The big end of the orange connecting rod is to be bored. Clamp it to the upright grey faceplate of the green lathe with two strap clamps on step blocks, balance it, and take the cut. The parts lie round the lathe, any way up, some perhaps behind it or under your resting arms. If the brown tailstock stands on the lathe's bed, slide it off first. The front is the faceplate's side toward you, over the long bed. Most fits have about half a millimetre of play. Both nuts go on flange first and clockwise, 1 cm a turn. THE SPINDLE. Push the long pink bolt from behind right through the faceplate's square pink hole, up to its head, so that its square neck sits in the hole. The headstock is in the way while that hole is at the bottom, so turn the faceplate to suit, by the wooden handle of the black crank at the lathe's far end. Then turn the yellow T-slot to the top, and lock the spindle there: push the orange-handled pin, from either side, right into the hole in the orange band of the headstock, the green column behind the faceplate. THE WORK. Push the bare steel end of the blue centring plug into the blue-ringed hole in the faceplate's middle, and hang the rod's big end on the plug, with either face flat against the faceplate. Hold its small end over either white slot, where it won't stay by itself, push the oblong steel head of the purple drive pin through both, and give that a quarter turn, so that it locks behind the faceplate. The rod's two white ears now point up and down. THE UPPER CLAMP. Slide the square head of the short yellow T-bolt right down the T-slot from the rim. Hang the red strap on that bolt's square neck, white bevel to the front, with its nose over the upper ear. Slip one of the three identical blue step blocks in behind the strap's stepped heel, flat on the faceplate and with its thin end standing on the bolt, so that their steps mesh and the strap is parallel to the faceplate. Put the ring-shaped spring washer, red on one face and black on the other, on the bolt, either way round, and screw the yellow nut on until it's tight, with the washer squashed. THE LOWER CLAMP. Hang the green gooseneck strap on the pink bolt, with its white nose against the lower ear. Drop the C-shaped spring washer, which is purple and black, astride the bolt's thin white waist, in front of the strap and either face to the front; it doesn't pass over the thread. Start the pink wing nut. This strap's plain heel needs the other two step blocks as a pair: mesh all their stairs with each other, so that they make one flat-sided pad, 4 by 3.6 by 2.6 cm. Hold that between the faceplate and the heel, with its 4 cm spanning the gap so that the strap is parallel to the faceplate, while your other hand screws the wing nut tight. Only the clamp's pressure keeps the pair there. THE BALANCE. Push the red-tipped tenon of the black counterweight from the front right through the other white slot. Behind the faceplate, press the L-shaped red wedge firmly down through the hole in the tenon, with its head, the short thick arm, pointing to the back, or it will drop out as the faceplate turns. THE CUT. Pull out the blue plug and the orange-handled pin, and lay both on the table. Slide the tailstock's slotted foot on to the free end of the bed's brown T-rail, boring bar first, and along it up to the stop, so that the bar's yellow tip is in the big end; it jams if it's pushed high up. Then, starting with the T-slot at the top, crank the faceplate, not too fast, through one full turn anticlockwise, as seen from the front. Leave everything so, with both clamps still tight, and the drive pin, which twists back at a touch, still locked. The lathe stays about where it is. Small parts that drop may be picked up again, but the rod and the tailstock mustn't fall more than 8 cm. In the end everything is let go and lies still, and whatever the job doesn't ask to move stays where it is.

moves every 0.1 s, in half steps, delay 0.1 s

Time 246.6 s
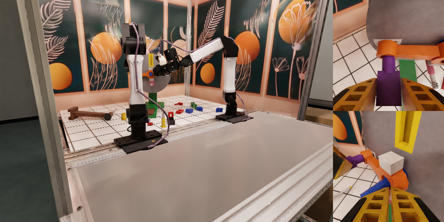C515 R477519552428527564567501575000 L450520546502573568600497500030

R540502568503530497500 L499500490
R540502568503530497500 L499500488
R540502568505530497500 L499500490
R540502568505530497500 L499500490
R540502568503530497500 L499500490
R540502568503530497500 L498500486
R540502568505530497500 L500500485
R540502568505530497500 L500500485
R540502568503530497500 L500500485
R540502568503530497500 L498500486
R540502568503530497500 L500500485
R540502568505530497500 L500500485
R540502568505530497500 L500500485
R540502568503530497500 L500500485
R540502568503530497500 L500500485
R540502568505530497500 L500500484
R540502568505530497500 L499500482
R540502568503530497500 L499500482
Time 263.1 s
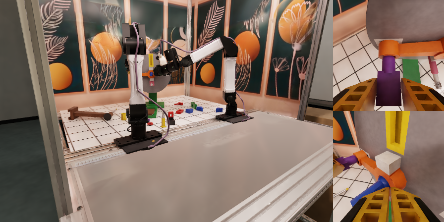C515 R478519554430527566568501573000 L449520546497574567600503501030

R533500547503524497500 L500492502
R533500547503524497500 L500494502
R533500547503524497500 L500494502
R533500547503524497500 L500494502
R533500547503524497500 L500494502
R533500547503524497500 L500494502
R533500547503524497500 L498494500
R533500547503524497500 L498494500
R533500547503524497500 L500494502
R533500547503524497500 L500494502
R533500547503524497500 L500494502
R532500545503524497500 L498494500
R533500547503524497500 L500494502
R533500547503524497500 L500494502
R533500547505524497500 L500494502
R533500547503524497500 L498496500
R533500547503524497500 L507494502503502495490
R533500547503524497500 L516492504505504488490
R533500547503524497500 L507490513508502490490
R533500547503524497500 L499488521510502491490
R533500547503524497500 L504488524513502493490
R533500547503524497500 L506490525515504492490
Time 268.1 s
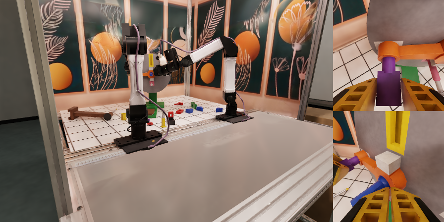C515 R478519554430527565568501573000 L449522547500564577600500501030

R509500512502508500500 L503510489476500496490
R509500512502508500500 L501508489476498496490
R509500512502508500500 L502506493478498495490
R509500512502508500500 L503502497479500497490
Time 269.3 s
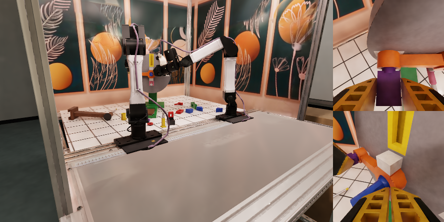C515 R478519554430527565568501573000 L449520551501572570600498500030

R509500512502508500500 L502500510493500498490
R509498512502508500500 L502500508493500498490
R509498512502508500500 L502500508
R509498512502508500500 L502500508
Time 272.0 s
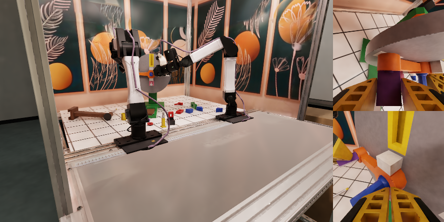C515 R478519554430527565568501573000 L449519552546557568577436502030

R509500510502506500500 L508470516513508445490
R509498510502506500500 L506468517515508445490
R509498512502506500500 L505466519515508447490
R509500510502506500500 L501464520518508448490
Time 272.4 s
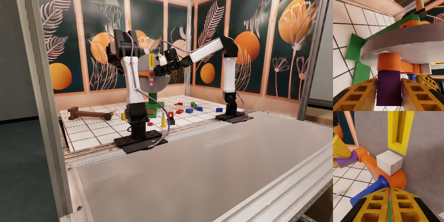C515 R478519554430527565568501573000 L449519552557545568559419504030

R509500510502506500500 L500460523518508450490
R509500510502506500500 L496454524521506453490
R509500510502506500500 L494446524522506455490
R509498510502506500500 L491440521524504459490
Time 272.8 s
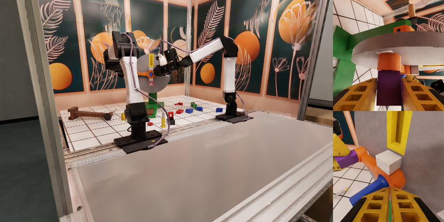C515 R478519555430527566569501573000 L448519552567528569535407504030

R506500509 L490430517525502462490
R506500509 L492422510528500464490
R506500509 L494440508523500476490
R506500507 L495452505519498487490
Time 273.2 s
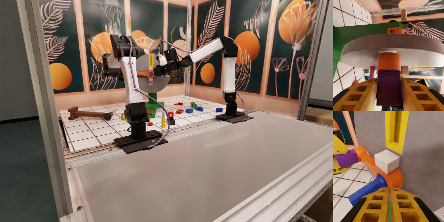C515 R478519555430527566569501572000 L448520553572510569511401504030

R506500507 L497464503515496494490
R506500507 L497474503512494499490
R506500507 L497480503511494501490
R506500507 L497486503509496502490
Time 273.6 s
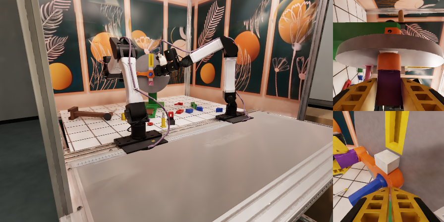C515 R478519555430527566569500572000 L448520553573504569503400503030

R506500507 L496492501507496502490
R506500507 L496498501504496501490
R506500507 L498504500
R506500507 L498508500500496498490
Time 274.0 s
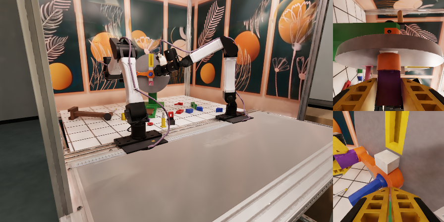C515 R478519555430527566569500572000 L448520553572503569503400502030

R506500507 L498508500
R506500507 L498508500
R506500507 L498506500
R506500507 L498506500
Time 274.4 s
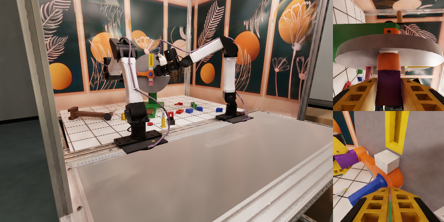C515 R478519555430527566569500572000 L448520553572503569503400501030

R506500507 L498506500
R506500507 L498506500
R506500507 L498506500
R506500507 L498506500
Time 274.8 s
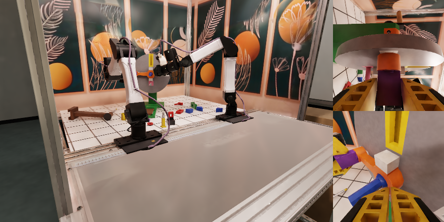C515 R478519555430527566569500572000 L448520553572502569503400500030

R529496493 L498506500496498499527
R553492480 L498506500496498499527
R581496469491508498515 L481506482495500497518
R587490453484504500515 L465506461
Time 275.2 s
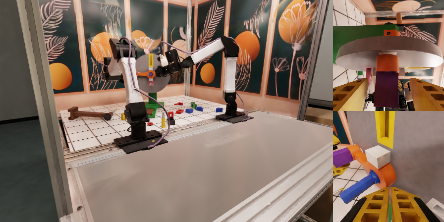C515 R483521556434527570573498569001 L447520553571502571503400500055

R560484445480494503512 L469506460
R550510436468494502516 L472500445492496502500
R544544429456496497516 L487492433489490507500
R543566425449498493524 L523494420481488513492
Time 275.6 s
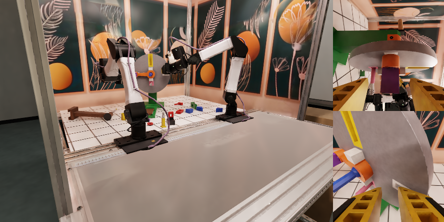C515 R495518556440530575579505561024 L441522549567504574503400502055

R546568428445502494516 L546504420475488517492
R536548437453500495509 L548520438472490511500
R532536440456502497516 L553548439466494511500
R528526439455502501515 L558568438460496512500
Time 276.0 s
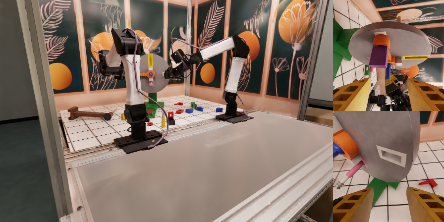C515 R502528553449546573584512552047 L444516539559513579515401506048

R523518438455502503508 L566568434460500512500
R524520440453504502500 L571558424461502516492
R526526442451506500500 L570556418460504521492
R522526443452504500500 L565552423463506518495
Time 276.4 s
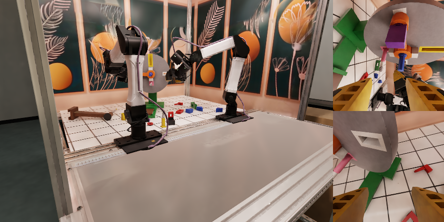C515 R507531552456555571589519541058 L452523532554531578524405520042

R525534444450506496500 L566556419459510519500
R527542444447508493500 L569562416455510518500
R522538447453506493500 L561556424460510514500
R522544449450510490500 L566552419458512515500
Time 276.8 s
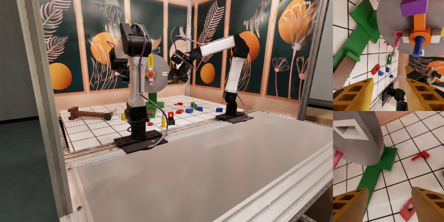C515 R511534550461565566592525529058 L460527524550548572537413532040

R523548447446512489500 L567554417455514518500
R520540447450508492500 L559546425460512512500
R521542445448510491500 L563544422458514513500
R522544443446512491500 L562542418456514513500
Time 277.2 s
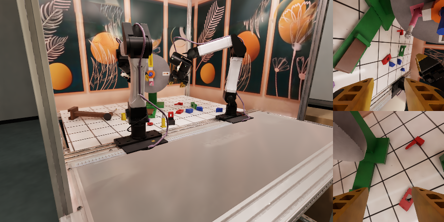C515 R514540549470575558595527514058 L469533516547565560549424543040

R517536444452510492500 L557534425461514510500
R518538442450512490500 L558530421460514512500
R519538437446514489500 L559528417456512515500
R518532440450512490500 L553520425462512512500
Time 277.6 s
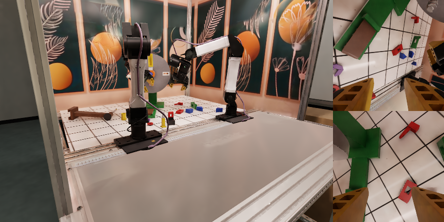C515 R515544549475582551596528502058 L476538509545576547558435549040

R520534439448514489500 L551516417460510514500
R520536435446518489500 L546512412459508517500
R517528436450514490500 L539508420463506516500
R518532433448518489500 L541508411461506518500
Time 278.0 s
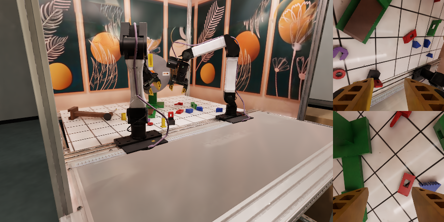C515 R516550548483590539596525485058 L486542500539587531570450551040

R519532429443520488500 L535510402458506523500
R518526433449516488500 L527506413464504520500
R519532429447518487500 L521506406463504524500
R518534427445522487500 L514508401464504530500
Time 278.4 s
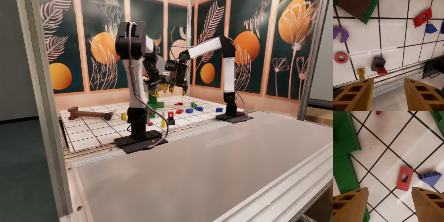C515 R517554547488595529594520473058 L492544493533592520577462551040

R517524430449518488500 L508504411468502527500
R517534430451516488500 L504504410470504528500
R515534430456514489500 L493502415473502530500
R515540430456514491500 L491502416475502531500
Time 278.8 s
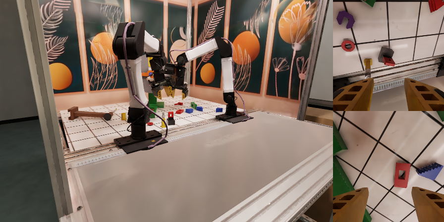C515 R517560545493598518591514461058 L496546485521597510584476549040

R516532432461510491500 L489500426477500524500
R515520436467506492500 L482504437479498522500
R513510437471502493500 L479508441480496520500
R511508439474500494500 L479512441480498520500
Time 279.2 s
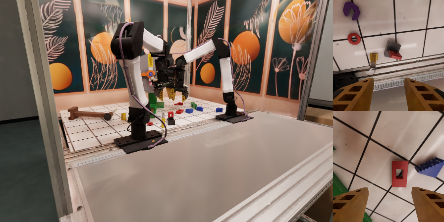C515 R518564544495599512589510455058 L498547480512599507587486547040

R512506441474498494500 L478514439480498520500
R512506441474498494500 L476518438480498520500
R513506447476498494500 L476518438480500518500
R515504453480498493500 L474518440480500518500
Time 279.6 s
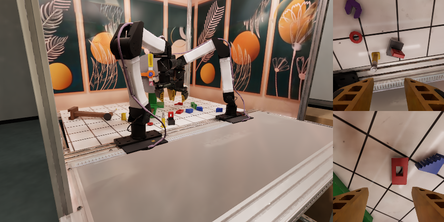C515 R517564543494599508588509454058 L499549478508599507589490545040

R517504461483496492500 L475514444480498518500
R513504472490496492500 L477510450481498515500
R511502485495498495500 L475506453483496513500
R505502497 L474506455480496511500
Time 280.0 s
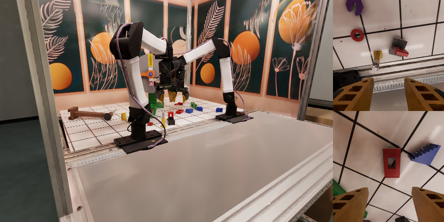C515 R519565538496600501589504454058 L499550476505600506589493544040

R502500501 L474506455480496511500
L476504455482496511500
L476504455482498511500
R499498502 L476504456482498511500
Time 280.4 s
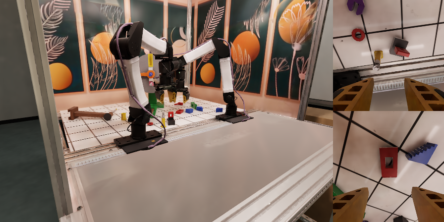C515 R520565537497600500589502454058 L498550476504600505589494545040

L478502462484498510500
L482500471487498507500
L488500478491500504500
L492500485495500503500
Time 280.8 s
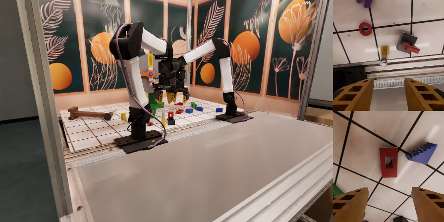C515 R520565537497600500589502454058 L496551472501600500589499546040

L496500493
hold
hold
hold
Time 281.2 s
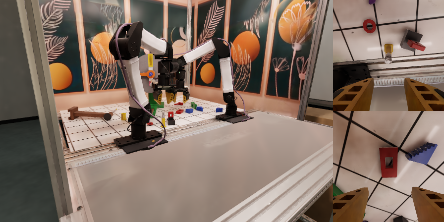C515 R520565537497600500589502454058 L495550470500600498589501546040

hold
L500506502
L501512504
L501518504
L502518508
L505518513505502497500
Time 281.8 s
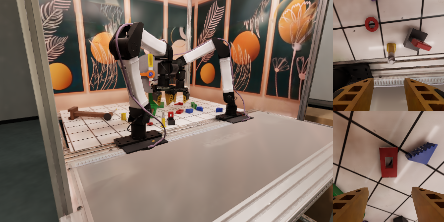C515 R520565537498600500589502454058 L494552469498600495589504546040

L507518519507502494500
L510518522509502494500
L510518522509502494500
L510518524509502494500
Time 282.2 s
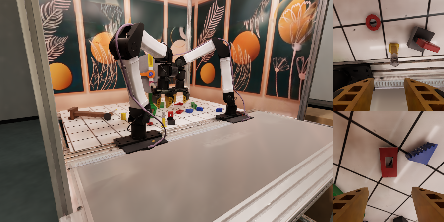C515 R520565537498600500589502454058 L494555468497600494589505546040

L510520524509502494500
L508520525509502494500
L508520525509502494500
L508518525509502494500
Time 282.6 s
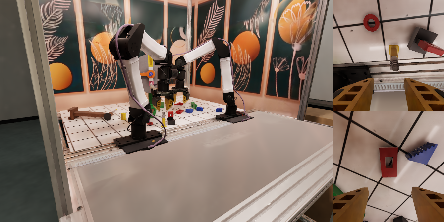C515 R520565537498600500589502454058 L494558468498600495589505546040

L508518525509502494500
L508520525509502496500
L508522523507502496500
L508522523507502496500
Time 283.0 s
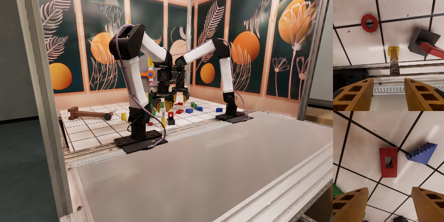C515 R520565537498600500589502454058 L494561468498600495589504546040

L508520523507502496500
L508522525507502496500
L508522523507502496500
L508524523505502497500
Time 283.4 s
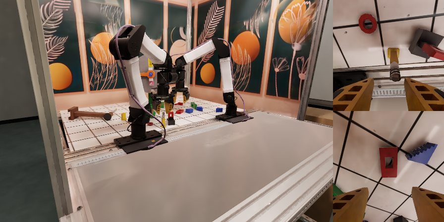C515 R520565537498600500589502454058 L494563468498600496589503546040

L508526523505502497500
L508520523505502497500
L508514523505502497500
L508508523505502497500
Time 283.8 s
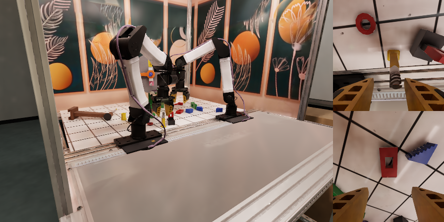C515 R520565537498600500589502454058 L494565468499600496589503546040

L507508521505502497500
L505508521
L505508521
L504506517
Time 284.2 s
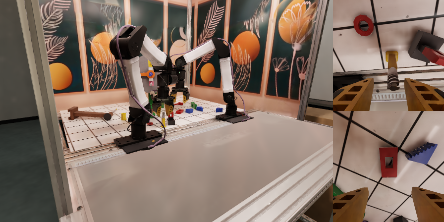C515 R520565537498600500589502454058 L494566469499600497589502546040

L505504511
L503502505
hold
hold
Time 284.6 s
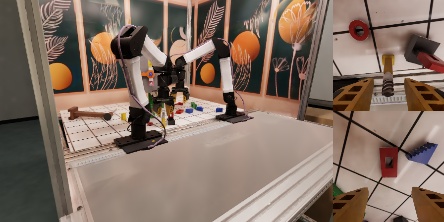C515 R520565537497600500589503454058 L495566471500600499589500546040

hold
hold
hold
L498500499498500500466
L498500499498500500466
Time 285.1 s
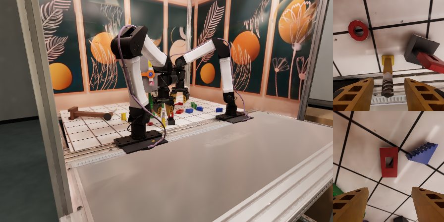C515 R519565537497600500589503454058 L495566471500600499589500545031

L498500499498500500485
L500500498500500500494
L500500498500500500493
L500500498500500500493
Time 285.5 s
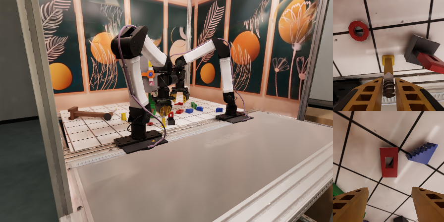C515 R519565537497600501589503454058 L495566471500600499589500545014

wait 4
L500490498
L500482498
L500474498
L500466498
L499456502
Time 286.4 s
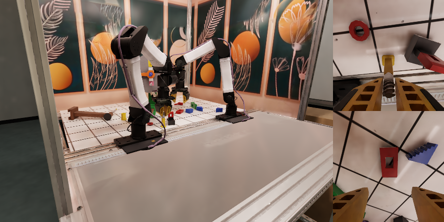C515 R519565537497600501589503454058 L495566471500600498589501545014

L500452506502498500490
L498448507504498501490
L493448506
L488446509507494502490
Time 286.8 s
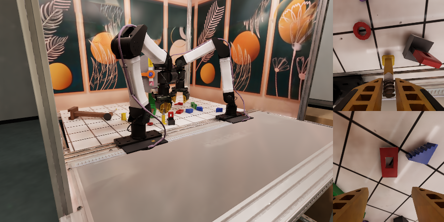C515 R519565537497600501589503454058 L495562472500600498589501546014

L483442513509492504490
L479442516511490503490
L478442518512490505490
L476446521514488505490
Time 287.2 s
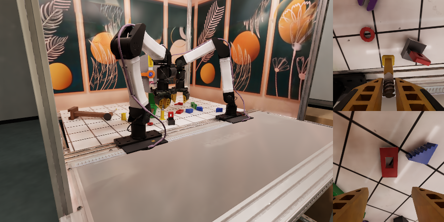C515 R519565537497600501589503454058 L493557474499600501588501548014

L476450521514488505490
L473448525517486504490
L473446530519484503490
L466432544527476501490
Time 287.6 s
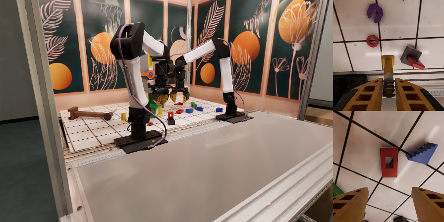C515 R519565537497600501589503454058 L490552477497600505585500553014

L461422557535470499490
L460412568542466495490
L463408572546466494490
L470402576549466490490
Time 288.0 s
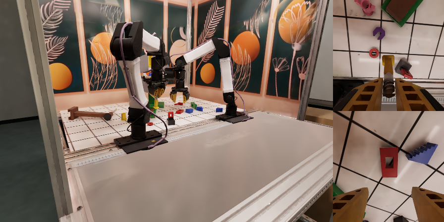C515 R519565537497600501589503454058 L485544485496598518577492563014

L477398580552468487490
L483390587558468483490
L488384590561470480490
L490376591564472477490
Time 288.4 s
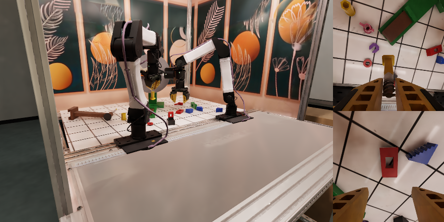C515 R519565537497600501589503454058 L480534493496594533567478571014

L491370593566474475490
L493364593568474474490
L495358592569476472490
L499350591571480471490
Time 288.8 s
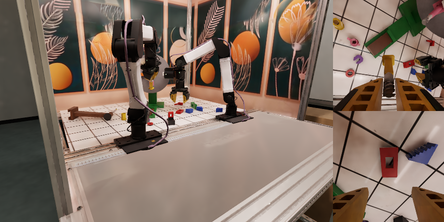C515 R519565537497600501589503454058 L478523503497585552555458572014

L499344591573480469490
L504368571560488474490
L506364571561490474490
L505358575563490471490
